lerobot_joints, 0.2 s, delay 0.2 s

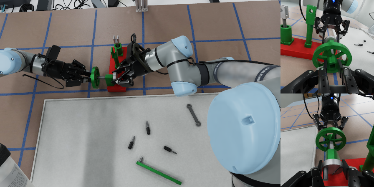R joints 102 -48 99 -155 -35 -63, 575 116 68, -4 83 -56, 99 -5 -15, 46. L joints -69 -128 -97 -96 35 132, 580 216 65, -13 -93 -35, -97 4 25, 26. Camera 176 -4 792, 41 2 -91, -2 -100 -4
{"right_j1.pos": 102.3, "right_j2.pos": -48.3, "right_j3.pos": 99.1, "right_j4.pos": -155.3, "right_j5.pos": -34.8, "right_j6.pos": -63.4, "right_grip.pos": 53, "left_j1.pos": -69.4, "left_j2.pos": -127.6, "left_j3.pos": -96.7, "left_j4.pos": -96.5, "left_j5.pos": 34.7, "left_j6.pos": 131.6, "left_grip.pos": 30}

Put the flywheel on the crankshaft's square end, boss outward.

{"right_j1.pos": 102.4, "right_j2.pos": -48.3, "right_j3.pos": 99.1, "right_j4.pos": -155.3, "right_j5.pos": -34.8, "right_j6.pos": -63.4, "right_grip.pos": 7, "left_j1.pos": -70.8, "left_j2.pos": -127.3, "left_j3.pos": -97.4, "left_j4.pos": -94.9, "left_j5.pos": 33.7, "left_j6.pos": 130.2, "left_grip.pos": 0}
